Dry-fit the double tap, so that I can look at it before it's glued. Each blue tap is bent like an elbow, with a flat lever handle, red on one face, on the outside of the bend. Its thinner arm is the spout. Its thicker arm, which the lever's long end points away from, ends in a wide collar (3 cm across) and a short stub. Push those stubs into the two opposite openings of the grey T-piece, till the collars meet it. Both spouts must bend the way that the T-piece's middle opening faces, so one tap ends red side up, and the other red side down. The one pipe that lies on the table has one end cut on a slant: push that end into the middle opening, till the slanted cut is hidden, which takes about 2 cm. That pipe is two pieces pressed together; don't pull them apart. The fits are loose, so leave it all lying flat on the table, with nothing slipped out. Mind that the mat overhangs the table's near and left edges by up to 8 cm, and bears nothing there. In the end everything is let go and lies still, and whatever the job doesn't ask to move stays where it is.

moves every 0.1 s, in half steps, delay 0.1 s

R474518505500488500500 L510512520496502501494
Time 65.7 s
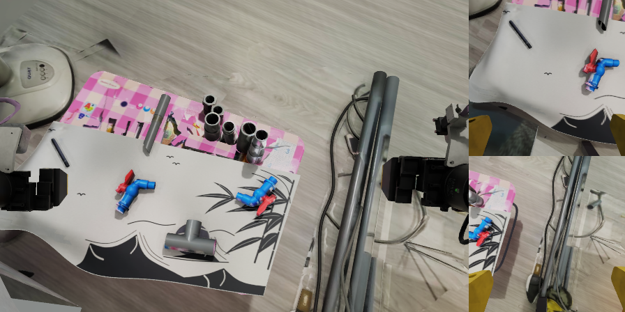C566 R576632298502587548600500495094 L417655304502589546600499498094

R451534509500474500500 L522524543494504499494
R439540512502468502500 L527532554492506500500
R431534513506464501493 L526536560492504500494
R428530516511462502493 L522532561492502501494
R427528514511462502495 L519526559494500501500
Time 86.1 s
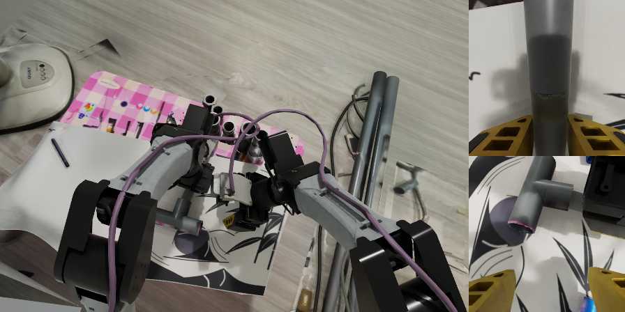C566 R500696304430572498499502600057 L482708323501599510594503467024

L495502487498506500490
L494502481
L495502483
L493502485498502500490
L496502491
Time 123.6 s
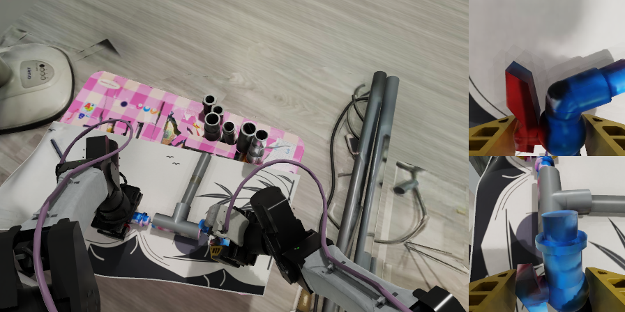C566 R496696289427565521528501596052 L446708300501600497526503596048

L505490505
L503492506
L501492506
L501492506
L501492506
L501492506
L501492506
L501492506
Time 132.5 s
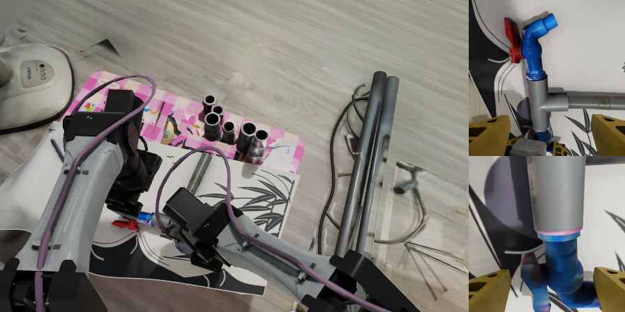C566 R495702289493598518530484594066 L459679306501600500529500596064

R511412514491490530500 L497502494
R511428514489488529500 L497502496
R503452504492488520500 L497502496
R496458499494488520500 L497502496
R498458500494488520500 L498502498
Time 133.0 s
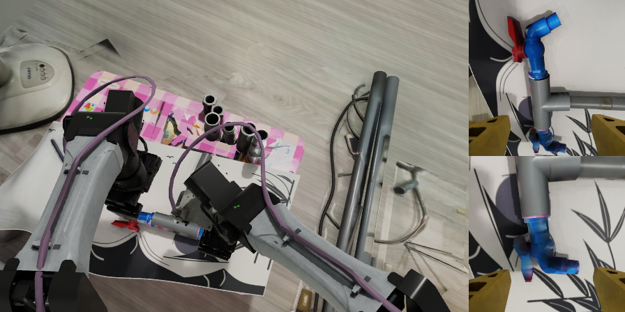C566 R497690292478596515531492595066 L459679306501600499528501596064

R498454502496488521500 L498502498
R500454508497490519500 L498502498
R497456505499490516500 L498502498
R495460505499492516500 L498502498
R497462505499492515500 L498502498
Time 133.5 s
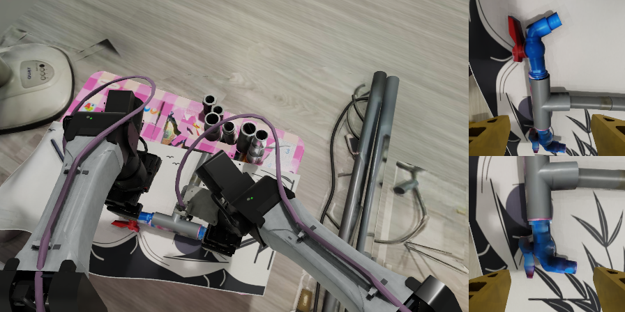C566 R497685293470595512529497596066 L459679306501600499527501596064

R499460504499492515500
R499464504499492515500
R498468502500494512500
R498474500500494508500
R496476499501494506500
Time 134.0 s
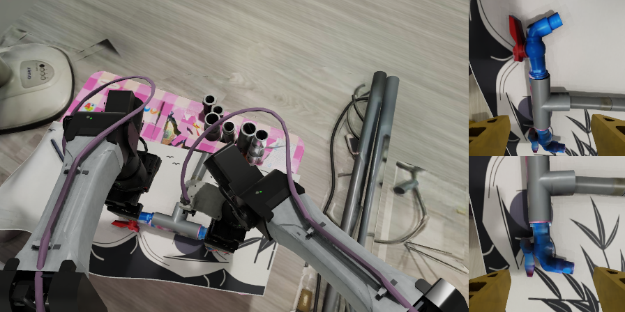C566 R497683294465593509528501596066 L459679306501600498526501596064

R496478501501496506500
R498480500501496506500
R498480500501496506500
R498480500501496506500
R498480500503496506500
R498480500503496506500
R498480502503496506500
R498482500503496506500
R498482500503496506500
R498482500503496506500
R498482500503496506500
R498482500503496506500
R498484500501496504500
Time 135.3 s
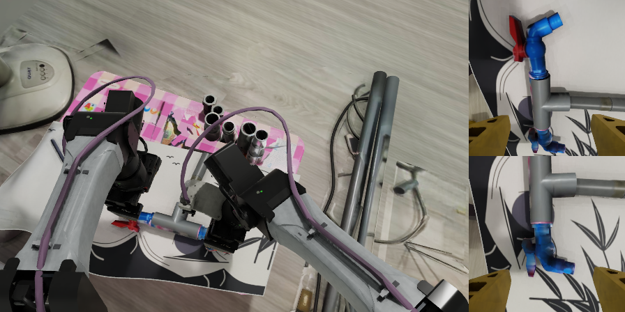C566 R497682293464593509527501596066 L459679306501600498526501596064

R500490502
R500494502
hold
hold
hold
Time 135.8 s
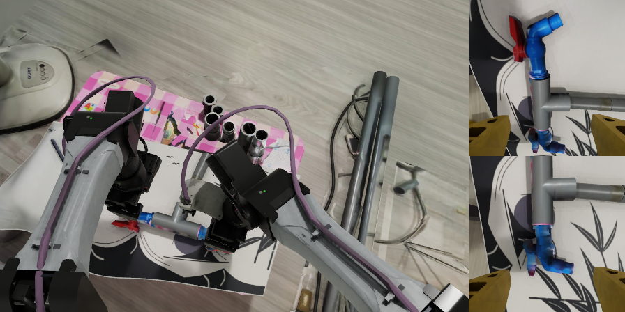C566 R497680293462592509525501597066 L459679306501600498526501596064

hold
hold
hold
hold
R500504500
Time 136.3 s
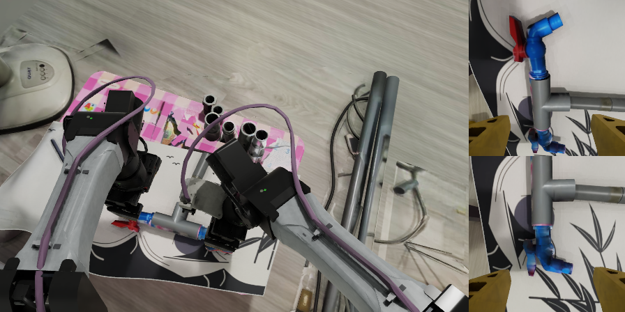C566 R497679293462592509525501597066 L459679306501600498526501596064

R500504500
hold
R500504500
R500504500
R500504500
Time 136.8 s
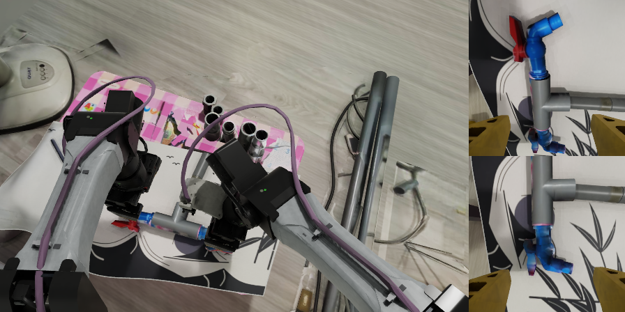C566 R497679293462592509525501597066 L459679306501600498526501596064

done
